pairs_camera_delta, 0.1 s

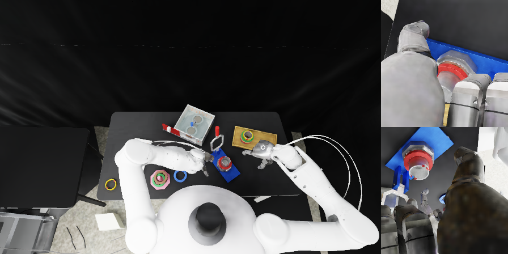R 329 168 1095, 1 44 90, 66 67 -33, 83, tips -53 -54 197, -49 -151 196, -18 -80 94, 2 -80 88, 23 -81 82. L 96 235 1215, 7 71 70, 29 -69 67, 84, tips -52 55 197, -52 153 196, -17 77 97, 3 78 91, 24 78 85. Camera 1295, -1 -45 -90

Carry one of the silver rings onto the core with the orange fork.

R: position x=+0 y=+0 z=+0 rotation rx=+0.0 ry=+0.0 rz=+0.1 grip=+3 thumb thumb_x=+0 thumb_y=+0 thumb_z=+0 index index_x=+0 index_y=+1 index_z=+0 | L: position x=-43 y=+2 z=+13 rotation rx=-5.3 ry=-4.2 rz=-10.7 grip=+3 thumb thumb_x=+0 thumb_y=+0 thumb_z=+0 index index_x=+0 index_y=+0 index_z=+0
